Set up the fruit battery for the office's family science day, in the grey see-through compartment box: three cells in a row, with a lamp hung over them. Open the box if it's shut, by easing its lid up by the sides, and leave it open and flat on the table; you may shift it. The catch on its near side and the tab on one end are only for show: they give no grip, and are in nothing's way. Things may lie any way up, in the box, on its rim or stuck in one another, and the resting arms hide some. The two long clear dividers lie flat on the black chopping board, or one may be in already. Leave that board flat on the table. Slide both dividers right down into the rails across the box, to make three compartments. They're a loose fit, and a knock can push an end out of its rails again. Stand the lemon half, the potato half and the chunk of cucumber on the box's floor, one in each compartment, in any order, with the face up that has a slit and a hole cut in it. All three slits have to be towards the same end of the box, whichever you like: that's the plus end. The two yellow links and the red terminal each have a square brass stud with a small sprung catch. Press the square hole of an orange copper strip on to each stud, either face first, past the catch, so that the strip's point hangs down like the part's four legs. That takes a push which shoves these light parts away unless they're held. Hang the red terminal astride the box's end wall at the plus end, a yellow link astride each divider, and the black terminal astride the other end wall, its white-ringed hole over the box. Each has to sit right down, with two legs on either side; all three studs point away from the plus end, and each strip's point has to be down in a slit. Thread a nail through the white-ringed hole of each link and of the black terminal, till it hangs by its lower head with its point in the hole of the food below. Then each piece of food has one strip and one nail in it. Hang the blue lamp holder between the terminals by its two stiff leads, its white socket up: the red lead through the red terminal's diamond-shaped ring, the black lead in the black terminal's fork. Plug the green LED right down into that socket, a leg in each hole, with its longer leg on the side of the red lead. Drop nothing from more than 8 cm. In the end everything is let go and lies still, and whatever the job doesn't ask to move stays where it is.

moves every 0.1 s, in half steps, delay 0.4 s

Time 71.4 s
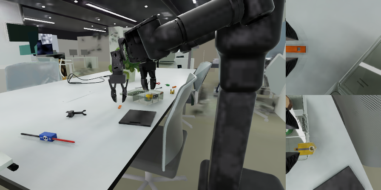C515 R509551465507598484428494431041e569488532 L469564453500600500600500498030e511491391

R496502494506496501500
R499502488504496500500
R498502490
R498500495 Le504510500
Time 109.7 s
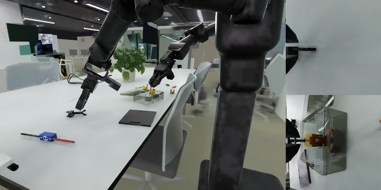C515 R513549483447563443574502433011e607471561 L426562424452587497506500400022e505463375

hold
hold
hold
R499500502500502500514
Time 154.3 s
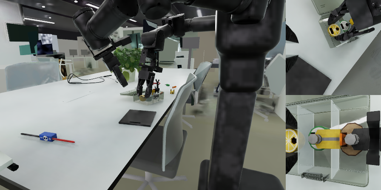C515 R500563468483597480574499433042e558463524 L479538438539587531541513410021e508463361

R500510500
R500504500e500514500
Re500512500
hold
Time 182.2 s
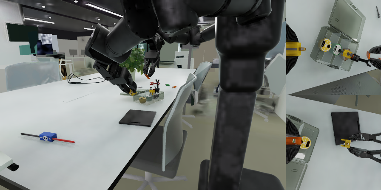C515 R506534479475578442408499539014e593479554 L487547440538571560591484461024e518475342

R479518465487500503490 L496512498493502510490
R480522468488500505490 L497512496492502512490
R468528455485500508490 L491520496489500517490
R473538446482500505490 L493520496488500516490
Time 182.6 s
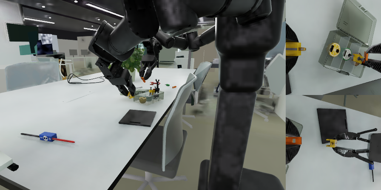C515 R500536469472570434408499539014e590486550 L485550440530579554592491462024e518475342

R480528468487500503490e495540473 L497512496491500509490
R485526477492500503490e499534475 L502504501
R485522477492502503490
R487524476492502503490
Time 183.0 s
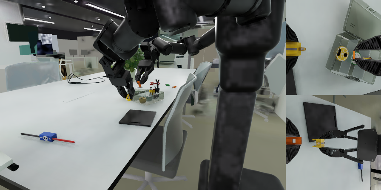C515 R495540462469562428408499538014e588492546 L484553439523584549592498462024e517474343

R488520483495500502490
R492518485496500500490
R493514488496500500490
R496512489
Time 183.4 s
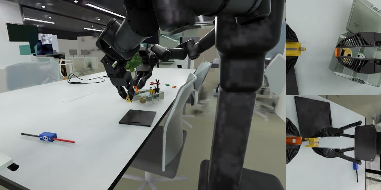C515 R492545456468556424408499538014e587499541 L483555439519586546592500462024e517474343

R496512489497500501490
R496510489
R495512491497500501490
R495508491
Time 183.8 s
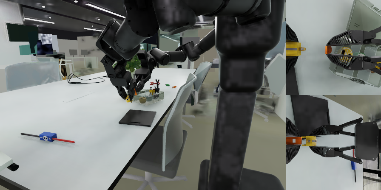C515 R489548453467553422408500538014e585502538 L483555439519587546592500462024e517474343

R498508495
R500504496
hold
hold
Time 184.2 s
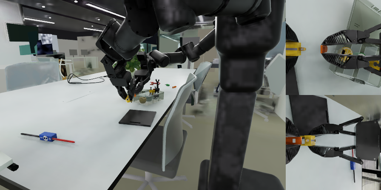C515 R488550451467551421408499538014e585503536 L483555439519587546592500462024e517474343

hold
hold
hold
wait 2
R497500496
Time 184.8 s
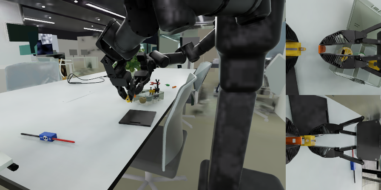C515 R488550451467551421408500538014e585504536 L483555439519587546592500462024e517474343

R495500491
R496500489
R495500491
R494500490
R494500490499500502490
R495498493
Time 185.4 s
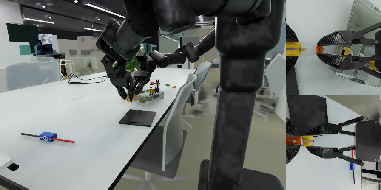C515 R488550449467551421408500538014e584504535 L483555439519587546592500462024e517474343

R495500493
R494500490
R495502491
R495504491
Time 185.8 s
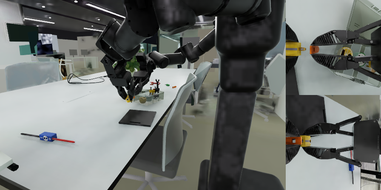C515 R487550447467551420408499538014e583505533 L483555439519587546592500462024e517474343

R495506491
R495506491
R495506493
R495504493
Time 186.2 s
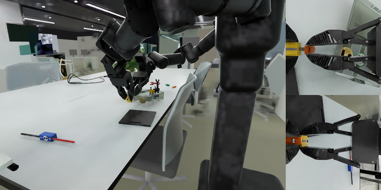C515 R486551445467550420408499538014e582505532 L483555439519587546592500462024e517474343

R496504494
R497504492
R497504492
R499504493
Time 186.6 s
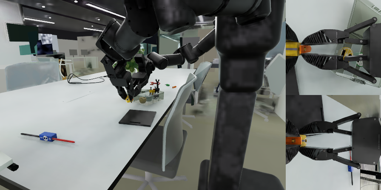C515 R485552443467550420408499538014e581506530 L483555438519587546592500462024e517474343

R499502497
hold
hold
hold
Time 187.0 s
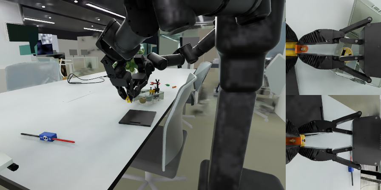C515 R484553442467551420408499538014e580506529 L483555438519587546592500462024e517474343

R502500501
R503498504
R504496506
R504496506
R502496505
R501498503
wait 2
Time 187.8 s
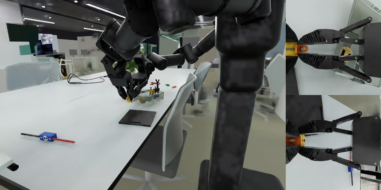C515 R485553442466550420408499538014e580506530 L483555439519587546592500462024e517474343

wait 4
R501498503
R500498504
R500498504
R500496504
R500500500
R500500500
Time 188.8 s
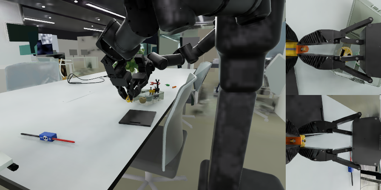C515 R485552443467550420408499538014e581506530 L483555439519587546592500461024e517474343

hold
hold
R500500500500500500514
R500500500500500500509
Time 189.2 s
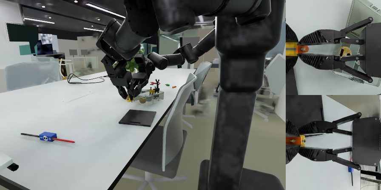C515 R485552443467551420408499538014e581506530 L484555439520586546592500461024e517474343

R500500500500500500507
L503498504
L503498504
L503498504
L503498504
R507486521 L503498504
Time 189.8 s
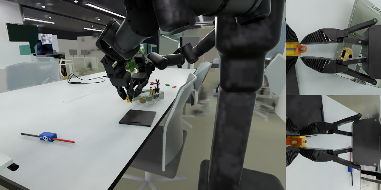C515 R485552443467551420408499538021e581506531 L483555438519587546593500462024e517474343

R517474542
R512474562503506499506 L511482514496506504490
R507480566503512499506 L518464527489510508490
R506482570503516499505 L522452537486514511490
R505490545501510498500 L512468526490510506490
R506494543502510496500 L514478529492510507490
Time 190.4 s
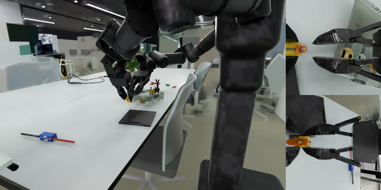C515 R488549449467551421408500539022e584504535 L483555438519587545592500462024e517473344

R507494557502514496500 L519484534487510509490
R506494574504516497500e542498523 L531476546484514510490
R506498547503510499500e528504511 L518484531490508506490
R506498546501510498500 L518490531492508507490
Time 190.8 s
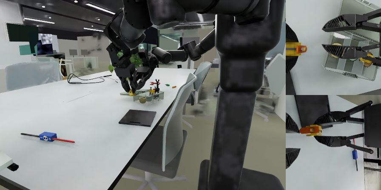C515 R489546461460553425412500547027e590501542 L486548444517591537589501455024e513470349

R508498560502514496500 L522494537487510509490
R505500576504518496500 L531490551484516510490
R504500546503510499500 L518494531490510506490
R505500545501510498500 L516498530490508506490e491500549
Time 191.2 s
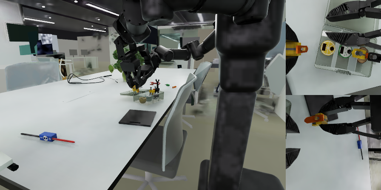C515 R490545473455555430416501555027e597500546 L491544451514595527586502449024e509467359

R507502559502514496500 L520504537485508508490
R508502575504516496500 L534504553484512510490
R506502547503510499500e521502506 L515502532489508508490
R504504546503510499500e522504504 L514508529490508506490
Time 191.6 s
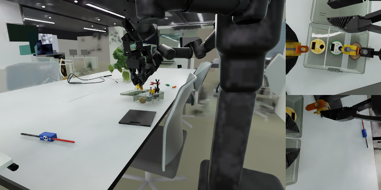C515 R491545484450557435422502562027e602498549 L495543459511598519582502442024e506464369

R507506557502514496500 L516518535488508507490
R508504575502518496500 L527522545487512509490
R505504549502510496500 L514514527490508506490
R505506549502510496500 L503506508
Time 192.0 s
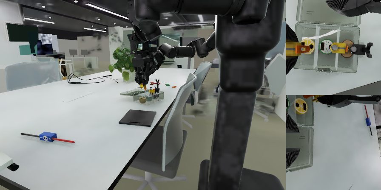C515 R492546497445559441428502569027e608496552 L500544467506600508578501437024e505463384

R506508561504514497500 L496500500
R507510577504518497500
R507508548502512496500
R506508552502512496500
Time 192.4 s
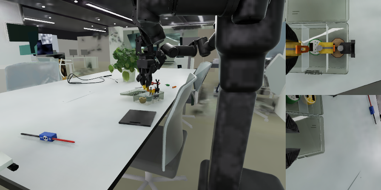C515 R494546508441561447435503576027e612495554 L504547473502600500573499432024e506462396

R505510563502514496500e516504499
R507514577504516497500e518504500
R506510547501510498500
R507514550504512497500
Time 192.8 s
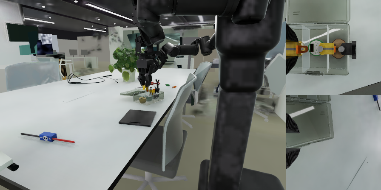C515 R495548520438563454442503582027e616493556 L504547473502600500573499432024e506462396

R505516563504516497500
R508520575503518495500
R507514550502510496500
R506518547504510497500
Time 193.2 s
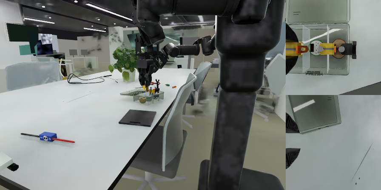C515 R496550532435565461450502587027e618493556 L504547473502600500573499432024e506462396

R507524559504514497500
R508528569502516496500
R505520549501512498500
R505522536501510498500
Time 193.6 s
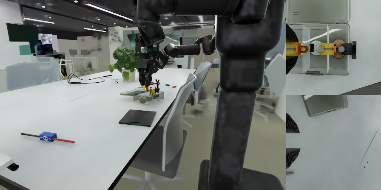C515 R497553543433568468458501591027e620492556 L504547473502600500573499432024e506462396

R503524530501508498500 Le501510498
R503526526501508498500 Le501512498
R501522521503506499500e497516492
R501518516501504498500
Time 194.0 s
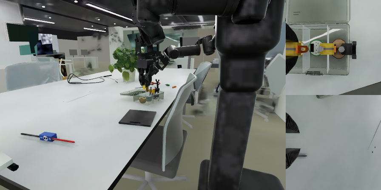C515 R498557554432569475466501594027e620492556 L504547473502600500573499432024e506462396

R503512513499504497500
R503510513
R499510511500504500500
R500510509
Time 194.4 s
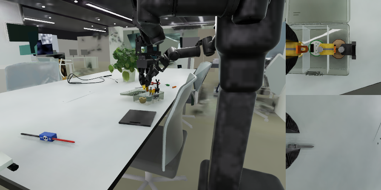C515 R499561559432570480471500596027e620494555 L504547473501600500573499432024e506464396

R500510509500504500500
R500510509
R498506504
R500504500
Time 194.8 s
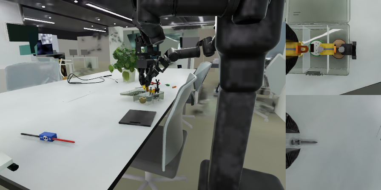C515 R499563562432571481474500596027e620495555 L504547473501600500573499432024e506464396

hold
hold
L500506500503500499490
L500512500
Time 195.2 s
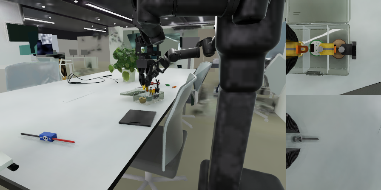C515 R499564563432571483475500597027e620496555 L504547473501600500573499432024e506464396

L502512501503500499490
L502512501
L500514500
L500512500
L500514500
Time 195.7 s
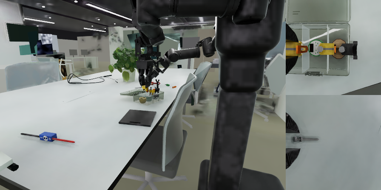C515 R499564563431571483475500597027e620496555 L504548473502600501574499432024e506465395

L497514501
L500514500
L499514502
L499516502
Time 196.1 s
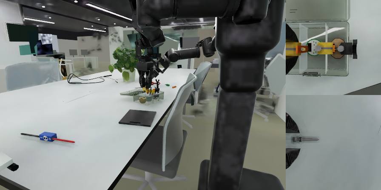C515 R499564563431571483475500597027e620496555 L504551473502600502573500432024e506467395

L500512500
L502512501
L501514503
L501514503
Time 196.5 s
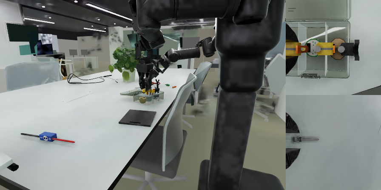C515 R499564563431571483475500597027e620496555 L504553473502600502574500432024e506468395

L500512500
L499510502
L499506502
hold
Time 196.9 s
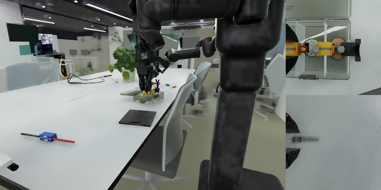C515 R499564563431571483475500597027e620496555 L504555473502600502574500432024e506469395

hold
hold
hold
L500502500500500500514
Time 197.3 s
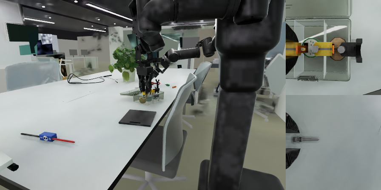C515 R499564563431571483475500597027e620496555 L504557473502600502574500432024e506470395

L500502500500500500509
L500500500500500500506
hold
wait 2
L501476498
